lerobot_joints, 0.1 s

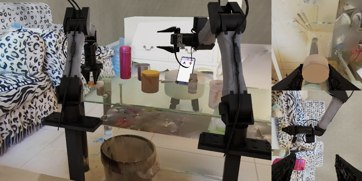R joints 21 119 83 38 -80 -86, 395 49 256, -18 98 0, 3 1 100, 65. L joints 17 129 103 -65 0 14, 409 406 22, -2 -1 -100, 5 -100 1, 39. Camera -756 -209 412, 90 29 -32, 31 -95 0
{"right_j1.pos": 20.8, "right_j2.pos": 118.6, "right_j3.pos": 83.1, "right_j4.pos": 37.7, "right_j5.pos": -80.0, "right_j6.pos": -86.4, "right_grip.pos": 69, "left_j1.pos": 17.0, "left_j2.pos": 129.2, "left_j3.pos": 103.1, "left_j4.pos": -64.8, "left_j5.pos": 0.2, "left_j6.pos": 13.8, "left_grip.pos": 42}

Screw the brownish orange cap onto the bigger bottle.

{"right_j1.pos": 22.4, "right_j2.pos": 117.0, "right_j3.pos": 80.9, "right_j4.pos": 36.1, "right_j5.pos": -74.9, "right_j6.pos": -87.2, "right_grip.pos": 70, "left_j1.pos": 15.8, "left_j2.pos": 115.7, "left_j3.pos": 94.5, "left_j4.pos": -52.1, "left_j5.pos": 7.9, "left_j6.pos": 12.9, "left_grip.pos": 0}
